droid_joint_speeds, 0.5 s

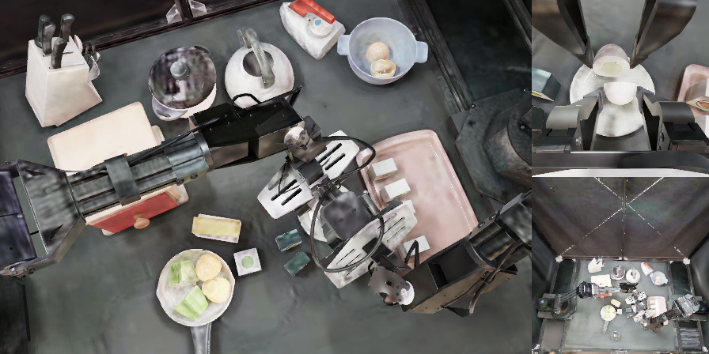R joints 27 18 35 -48 60 -55, -4 -139 24, 65 14 -75, 36 -92 14, 35. L joints 11 46 -32 -20 69 85, 23 -115 47, -28 -19 -94, 35 -93 9, 35. Camera -94 -8 709, 25 -6 -97, -30 -95 -2

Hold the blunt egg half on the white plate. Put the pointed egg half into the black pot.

[0.00, 0.00, 0.00, -0.01, -0.01, 0.00, 0.63, 0.01, 0.02, -0.02, -0.01, 0.02, 0.01, 0.62]
